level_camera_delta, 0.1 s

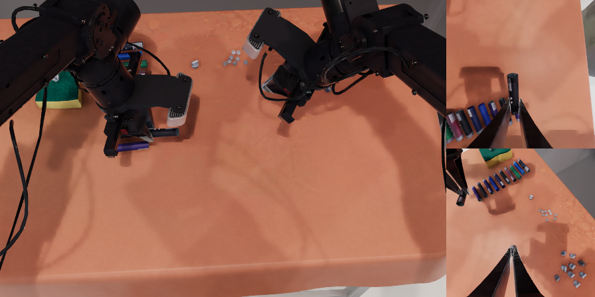R 73 748 444, -55 81 18, 43 10 90, 3. L -117 783 386, 31 94 -14, -15 -9 -98, 12. Camera 850, 0 91 42, 100 0 0

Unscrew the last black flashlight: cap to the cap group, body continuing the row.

R553524522468539477497 L470509489505483523488
